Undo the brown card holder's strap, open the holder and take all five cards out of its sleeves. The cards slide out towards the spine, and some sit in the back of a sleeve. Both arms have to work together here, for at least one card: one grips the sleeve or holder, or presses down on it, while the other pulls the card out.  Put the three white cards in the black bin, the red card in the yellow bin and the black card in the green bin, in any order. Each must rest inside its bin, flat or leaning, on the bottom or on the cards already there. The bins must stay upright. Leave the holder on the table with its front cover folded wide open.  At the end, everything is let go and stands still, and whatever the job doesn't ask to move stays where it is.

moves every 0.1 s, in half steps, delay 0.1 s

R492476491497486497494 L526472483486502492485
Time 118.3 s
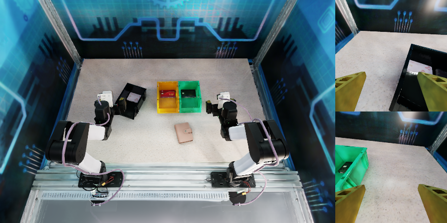C559 R570711389500536593599488504093 L430709390495536593600496506093

R485454481492470493494 L554442466474506484485
R478428475491458489492 L576412454466508475476
R470414474491450487494 L582400449460506472484
R464430475488446486491 L573450438449504474477
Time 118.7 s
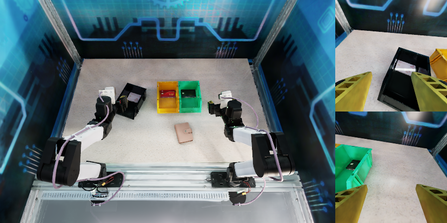C559 R570704386492539592598486514084 L440697387504541591599488501067

R462452468481448486494 L565496428440502478484
R466472467481454488500 L548518429444500483492
R465476464483454489494 L552516430451500483492
R463472462486454490494 L559502434460502482492
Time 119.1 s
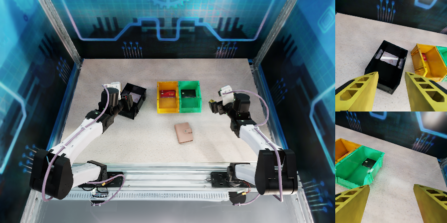C559 R566697383475546586592483536076 L451693379512560579598478501046

R469468466492458491500 L558494444468502482500
R468468468494458492500 L560500447470500481493
R470472468496460493500 L563510448470500481493
R472474469496460493500 L568518447470502481500
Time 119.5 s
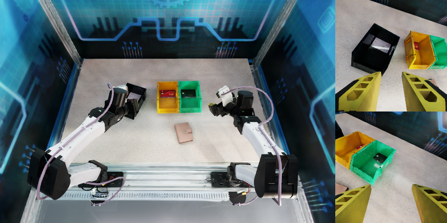C559 R562696378463553576583482553072 L461694371519571568596471503036

R472478469496460493494 L570522448470502481493
R472482469496458493494 L571522450470500481493
R472486469495458494500 L573520451472500481500
R472496467493458494500 L576518454473500479493
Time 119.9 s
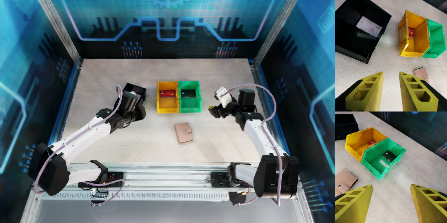C559 R559695374453558567572481567067 L472699362527578556593465505028

R471504464491458495500 L574516453473500479493
R471506464491458495500 L574516453473500479500
R471508464493458496494 L578514454471500479492
R470508462493458496494 L581516453471502479493
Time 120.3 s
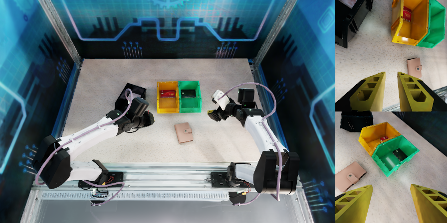C559 R556697370445563555559482579065 L483705354534583545591459508019

R470510462493458496500 L582514456473502477500
R466510461492458498500 L584512456474502476494
R466512461492458498500 L590508458474502474494
R463512458490458497500 L591508460476502474500
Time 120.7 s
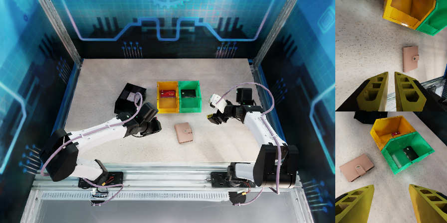C559 R553702365440569541542484589061 L494711345541586529588454514006

R461512457490456497494 L594508459474502474494
R463510458490456499494 L596506460475502472494
R465510456490458499500 L596504460475502472500
R461516449488454498500 L574492476484500476500
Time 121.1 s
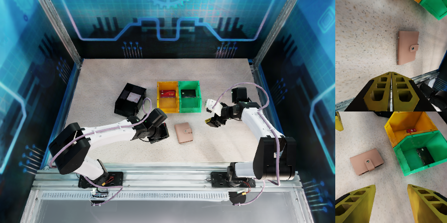C559 R550706360438573527525486596056 L505717337548586516584449520000

R456520443486448498500 L553482491491500483500
R466510454487460500500 L534474504498498487500
R469510455488462498495 L527476506501500490500
R473506458490464499495 L522480504500500492500
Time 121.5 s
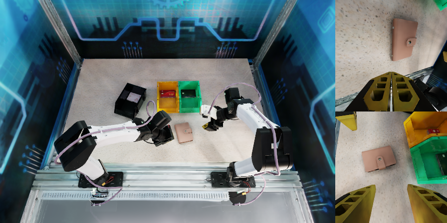C559 R546711355437576512507490599055 L509717335552585514582447522000

R471510458488464498500 L520482502500502492500
R481506465488474498500 L518486501500502494500
R485502466488478498500 L513492500
R486500469490478499500 L506498500
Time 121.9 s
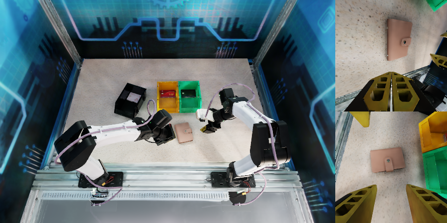C559 R543713352437578501493492599051 L511715336554583514580444522000

R486502471488478498500
R488504469488480497500
R488504469488482497500
R488502469488482497500
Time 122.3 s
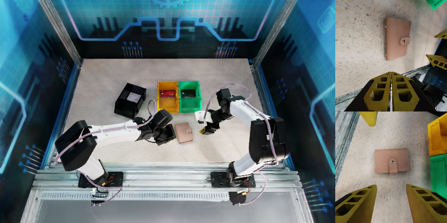C559 R541715350438578495485494599051 L512715336555583513580444522000

R490502472488484498500
R493498475488488498500
R496494480490490499500
R497492480490492499500
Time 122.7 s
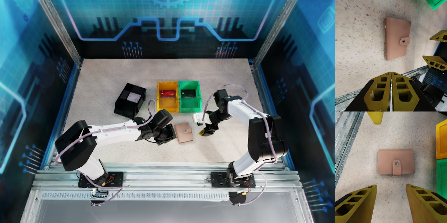C559 R540716348440579491479495598051 L512715336555583513580444522000

R497492482490494499500
R497492480490494499500
R497492480489494501500
R497494482489496501500
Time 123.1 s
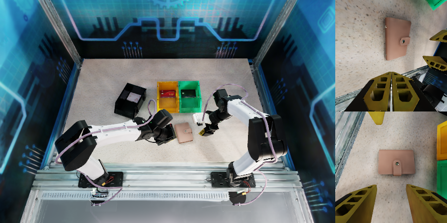C559 R540716348440579490477496597051 L512715336555583513580444522000

R498496485491498502500
R497496489494500500500
R498496493
R497496497
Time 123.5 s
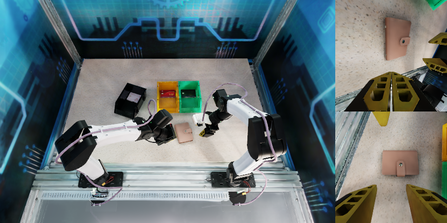C559 R540716346441579486476499597051 L512715336555583513580444522000

hold
R498496501
R497498503
R499498504
R498498501
R498498501
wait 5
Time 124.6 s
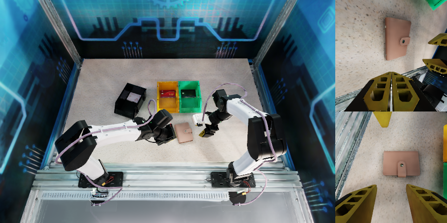C559 R540716345441579485476500597051 L512715336555583513580444522000

R475510513
R454520522
R456520522502502501500
R458528527500506500500
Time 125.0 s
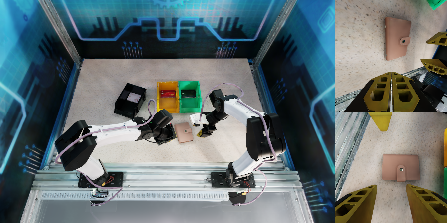C559 R534717345441579484474500597051 L512715336555583513580444522000

R464528531502508501500
R462530528502506501500
R470530522
R480530519
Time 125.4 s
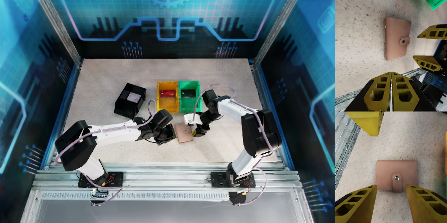C559 R529720348440579485476500597051 L512715336555583513580444522000

R485530514
R491530510
R495532503
R498536499
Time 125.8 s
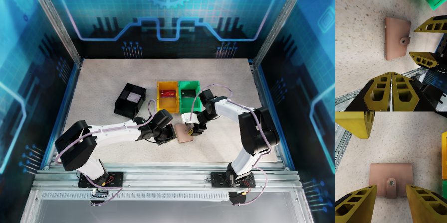C559 R527721350439578488478498597051 L512715336555583513580444522000

R501534496
R502538494
R502538492
R502534492
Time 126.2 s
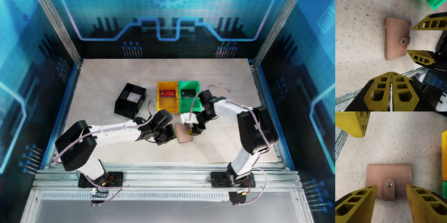C559 R526723350439578488478497597051 L512715336555583513580444522000

R504530493
R504526493
R504526493
R507526492
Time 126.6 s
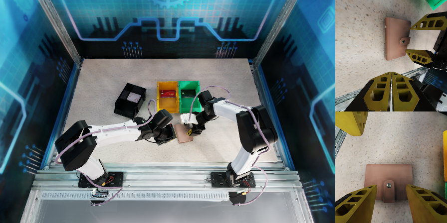C559 R526724350439578488478497597051 L512715336555583513580444522000

R507526492495502496500
R507522492
R505512497
R501504502
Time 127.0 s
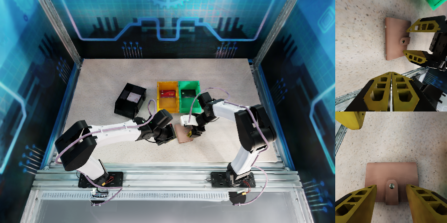C559 R526726349439578487478500598051 L512715336555583513580444522000

R501502502
hold
hold
hold
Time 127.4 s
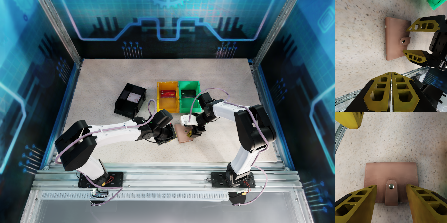C559 R526727349439579487479499598051 L512715336555583513580444522000

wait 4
R502504501
R502506501
R502504501
hold
hold
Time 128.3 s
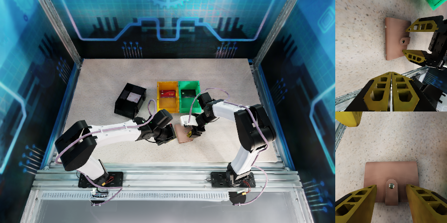C559 R526727349440579487479500598051 L512715336555583513580444522000

hold
R500504500
R500506500
R500506500
R501506498
R501506498
R501506498
R501506498
R501506498
R501506498
R501506498
R501506498500500500460
R501506498500500500460
R502506501501500498469
R502506499501498498480
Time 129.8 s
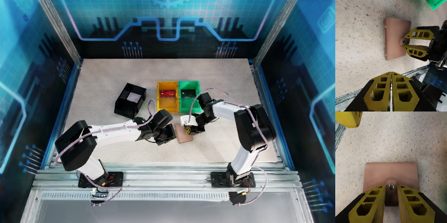C559 R526727349439578487479499598020 L512715336555583513580444522000

R505506497499498498480
R504506499499500498480
R502506499
R502506499
R502506499
R502506499
R504500495499502498490 L499498498500504500500
R504494493501506498490 L497496497500508500500
R503494482501516498490 L495496494500512500500
R504496474501526498490 L494494492500514500500
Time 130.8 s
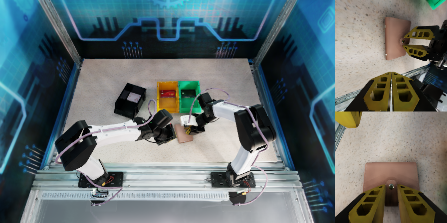C559 R526727349438578489481499598020 L512715336555583512580444520000

R502496465499526498490 L492492493500516500500
R501496463499524496490 L492492491500516500500
R499496462499516496490 L492490491500516500500
R501496463499510496490 L493488489500516500500
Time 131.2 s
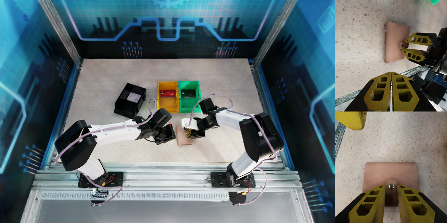C559 R526727345437578496492498600020 L511715335555583510581444516000

R501496469499506496490 L494488492498514499500
R502496471 L494488492498512499500
R502496471 L494490492499512498500
R503496470 L492492491498510499500
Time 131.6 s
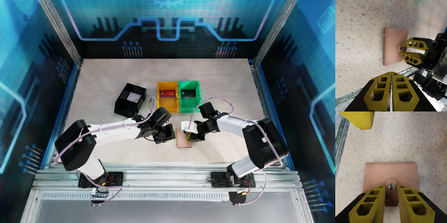C559 R526727341437578499496498600020 L511714335556583507582444512000

R505494468 L492492491500510500500
R504496472 L494492492500510500500
R504496478 L494488492501512498500
R503496482 L494486492499514498500
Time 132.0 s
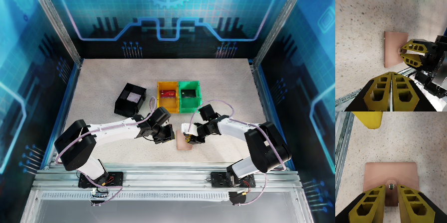C559 R526727339438578499497498600020 L511714334555583505583444509000

R505496485 L493488494499510498500
R505496485 L496488493499508498500
R505494485 L496490493499506498500
R505494485 L496490493
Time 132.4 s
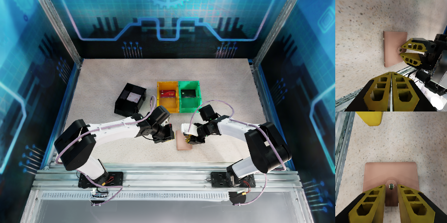C559 R526727338438578499497498600020 L510714334556583503583444507000

R504496487 L495490494
R504496493 L497490495
R503496497 L499490498
R501496498 L499490498
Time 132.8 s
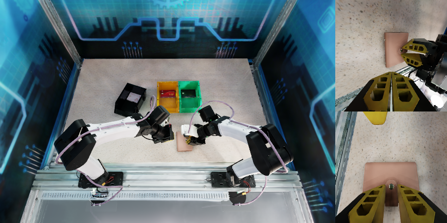C559 R526727337439579499496499600020 L510714334556583501583444506000

L500490500
L500494500
hold
hold
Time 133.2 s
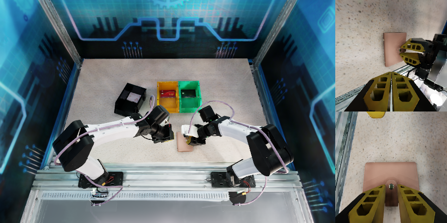C559 R526727336439579499496499600020 L510713333557582502582443505000

hold
L521522508501500496500
L539540516500502492500
L546546520500502492500
L549558519498502491500
L547550516501502490500
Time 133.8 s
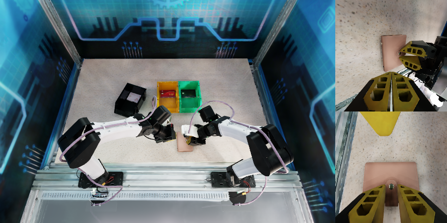C559 R526727336439579498496499600020 L513716335558581501581442505000

L547544516502502488500
L536534511500500492500
L529534507500500494500
L524532503
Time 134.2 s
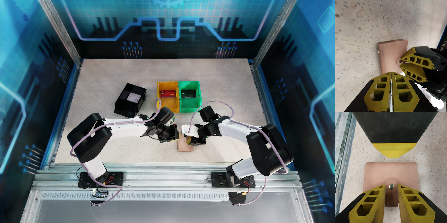C559 R527727336439579498496499600020 L517721338560580501580440504000

L523536501
L518540497
L516540494
L513538491
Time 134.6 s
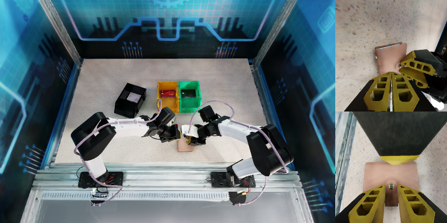C559 R527727336439579498496500600020 L519723339562578502578438503000

L507540490
L501544490
L497544489
L496544486495498503500
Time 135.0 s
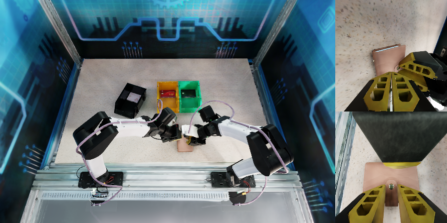C559 R527727336439579498496500600020 L520724339563577503577437502000

L496540486494498505500
L495538488494498505500
L495536488494498505500
L497536489494498505500
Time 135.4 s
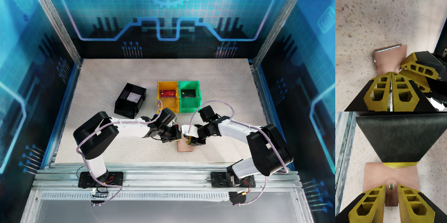C559 R527727336439579498496500600020 L520725339563577503577437503000

L497532489495498503500
L498520491
L497514495
L495512494
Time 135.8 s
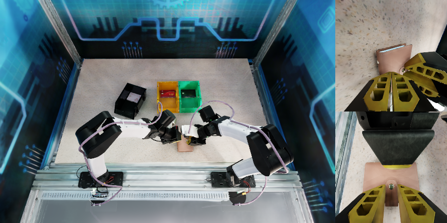C559 R527727336439580498496499600020 L520727338564577502577436504000

L495512494
L493512494496502505500
L493512494498502506500
L493512494498502506500
R498498501498500514490 L493512494498502506500
R498498501498500527490 L493512494498502506500
R497494497497498539490 L493512494498502506500
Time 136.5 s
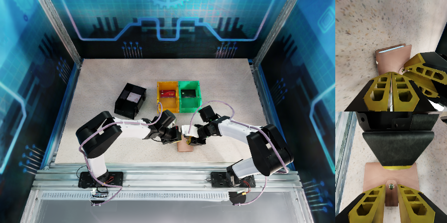C559 R527726336438579498496499600020 L521727339564577503577436504000

R495490496498498548490 L492512493496502505500
R497488497501498554490 L492514493496500507500
R497486497501496559490 L492514493496500507500
R501484498501496561490 L490514493496500507500
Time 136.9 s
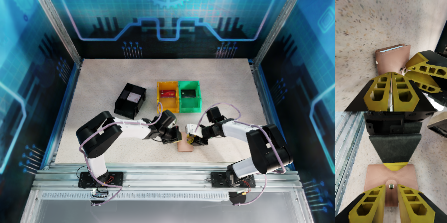C559 R527725336424565497497501600020 L521727339565576503576435504000

R505484497503496559490 L490512493496500507500
R503488497503496545490 L490514493496500507500
R499492496506498529490 L490514493496500507500
R497496495506498516490 L490514493496500507500
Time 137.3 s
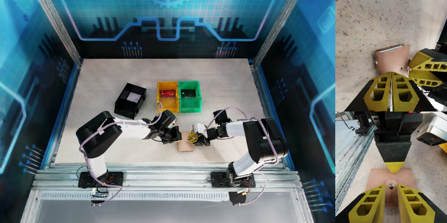C559 R528723337411545496497502600020 L521727339565576503576435504000

R497498495507498512490 L490514493496500507500
R497498495505498510490 L490514493496500507500
R497498495503498509490 L490512493496500507500
R497498495503498509490 L490512493496500507500
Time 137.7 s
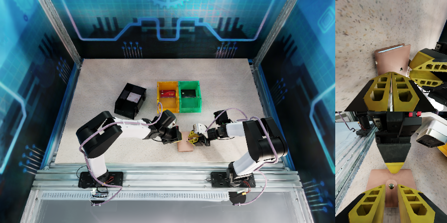C559 R528723337410543497496501600020 L521727339565576503576435504000

R497498495503498509490 L490512493496500507500
R497498495503498509490 L490512493496500507500
R497498495502498509522 L490512493496500507500
R497498495502498509522 L490512493496500507500
R497500495502500509519 L490512493496500507500
R502508494 L489510495498500506500
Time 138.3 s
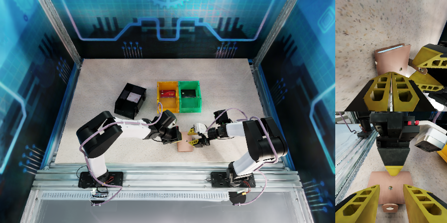C559 R528722337408540496495498600041 L521728339564576503576435504000

R505512491 L489510495498500506500
R505512491495502496500 L489510495496500507500
R516500496494502484500 L481482494504510507500
R527490502495504474500 L471454493512520508500
